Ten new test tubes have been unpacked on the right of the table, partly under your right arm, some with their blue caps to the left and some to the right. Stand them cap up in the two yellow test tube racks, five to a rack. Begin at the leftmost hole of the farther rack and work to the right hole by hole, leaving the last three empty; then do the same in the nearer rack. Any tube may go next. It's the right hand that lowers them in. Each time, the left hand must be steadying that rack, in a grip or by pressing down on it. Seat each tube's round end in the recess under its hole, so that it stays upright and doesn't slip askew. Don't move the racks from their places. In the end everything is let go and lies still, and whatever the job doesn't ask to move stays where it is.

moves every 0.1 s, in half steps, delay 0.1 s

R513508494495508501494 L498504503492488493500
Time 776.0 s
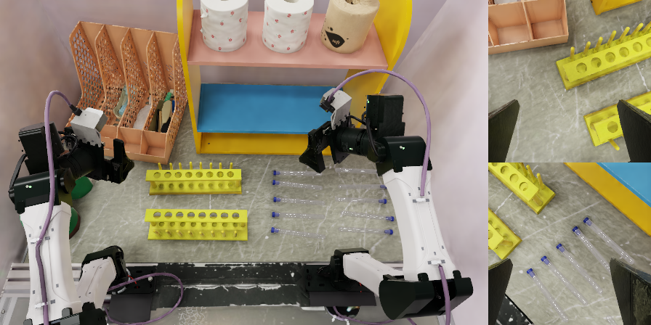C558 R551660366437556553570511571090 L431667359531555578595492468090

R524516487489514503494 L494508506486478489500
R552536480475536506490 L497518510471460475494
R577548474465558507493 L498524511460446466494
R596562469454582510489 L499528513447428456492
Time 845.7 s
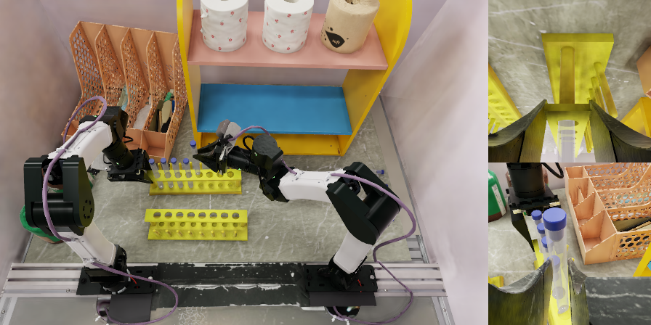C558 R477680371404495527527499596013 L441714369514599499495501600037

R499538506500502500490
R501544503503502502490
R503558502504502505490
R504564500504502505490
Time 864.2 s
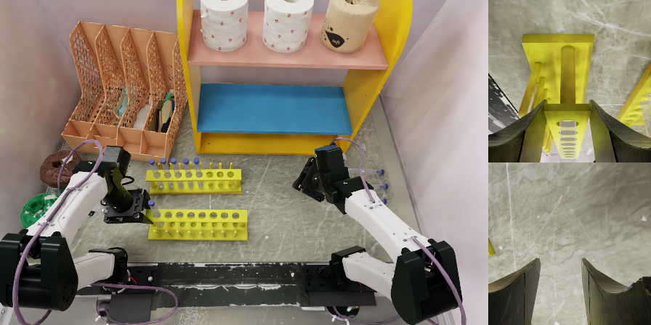C558 R558713366487579560586540467037 L446714337514599499499501600037

R653490452456582511500
R653488448460584508500
R654490443462584509500
R653492441463588508500
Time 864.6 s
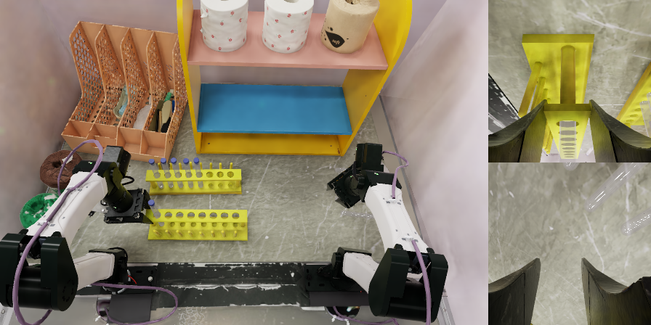C558 R584714361508590543558531425037 L446714337514599499499501600037

R657492441465590507500
R647492446470586503500
R638494453474582501500
R602504466479564499500
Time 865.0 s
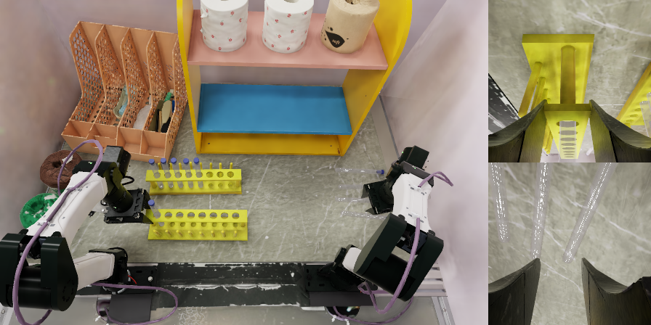C558 R609715353519596521516518403037 L446714337514599499499501600037

R573514479485550498500
R536520487488528500500
R519518493494514499500
R512508496497508498500
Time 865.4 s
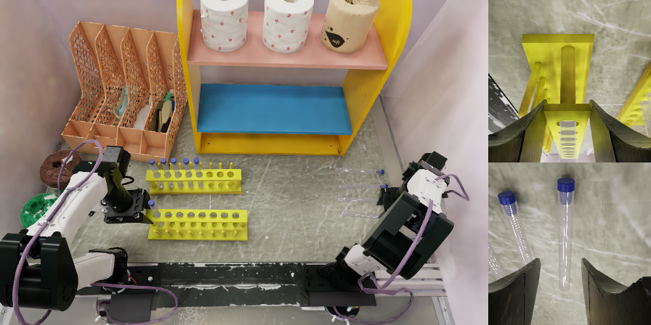C558 R618719350520598508494509401037 L446714337514599499499501600037

R510502495498506496500
R506502490497506498500
R505502489496504500500
R503502488496504500500
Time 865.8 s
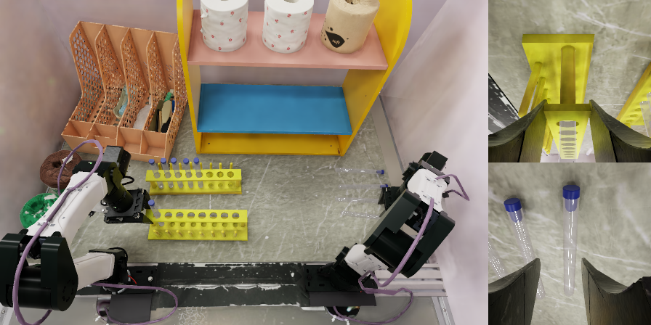C558 R619720351521597509493510401037 L446714337514599499499501600037

R501502487495504501500
R501502487495504501500
R499502490
R498502492
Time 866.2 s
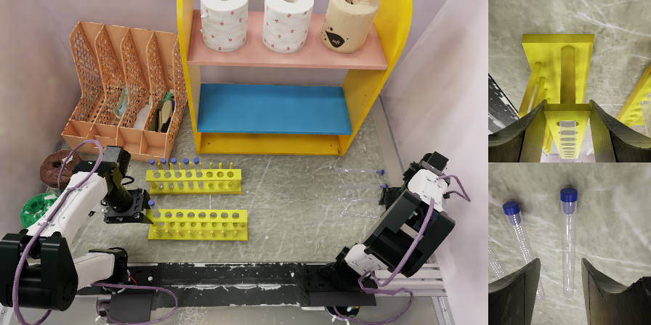C558 R620720350522597508492510401037 L446714337514599499499501600037

R497500493
R498500496
hold
hold
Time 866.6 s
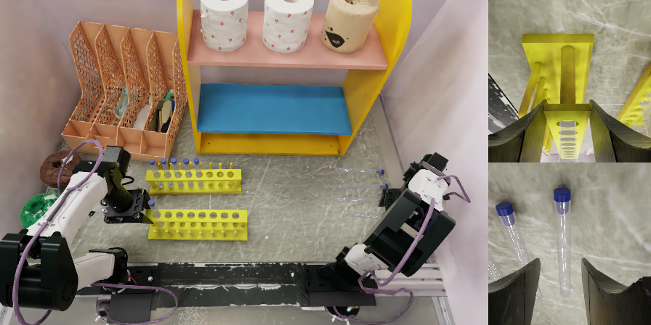C558 R620720349521598506491508401037 L446714337514599499499501600037

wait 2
R492502509508496510500
R482504517515492518500
R479514520519492526500
R478524522522488530500
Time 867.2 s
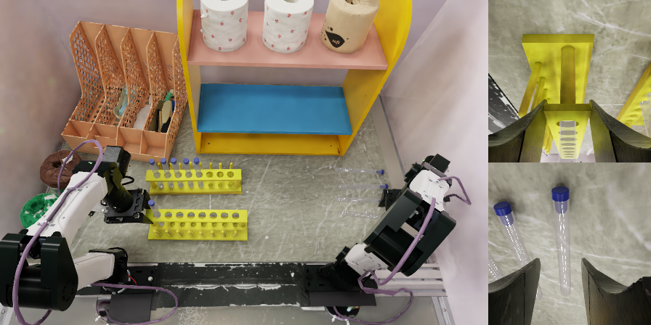C558 R619721349518598507490509401037 L446714337514599499499501600037

R483536520519490526500
R487542518517490522500
R491540515513492513500
R494536513510492506500
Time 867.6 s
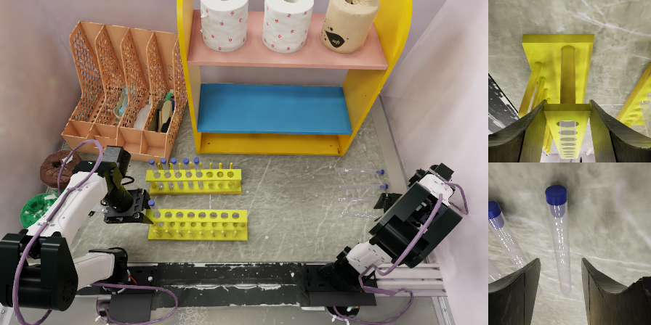C558 R617726349505599511488512401037 L446714337514599499499501600037

R494526510510494503500
R494518510508494502500
R494510510508494502500
R495504511508494502500
